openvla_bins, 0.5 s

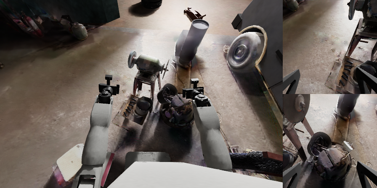R 360 -34 837, 10 -38 92, 99 -8 -14, 89. L -225 -63 833, -8 -43 90, 99 8 13, 89. Base. Camera 1365, -1 -47 -88

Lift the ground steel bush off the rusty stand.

128 128 128 128 128 128 253 128 128 128 128 128 128 251 148 131 126
